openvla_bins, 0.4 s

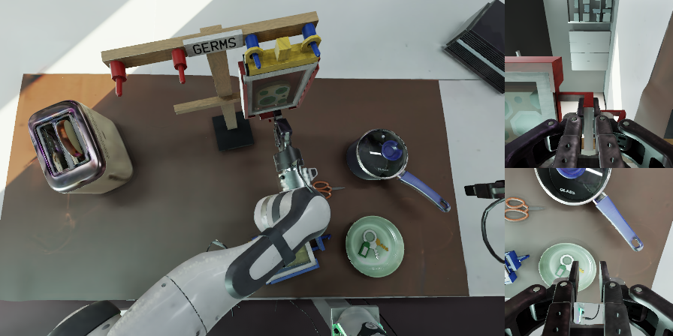R 476 47 446, -2 15 99, 100 -8 3, 23. L 68 -155 598, -22 -97 14, -1 14 99, 12. Camera 763, 2 -15 -99

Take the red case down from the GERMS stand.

128 128 128 128 128 128 68 130 138 125 128 128 128 0
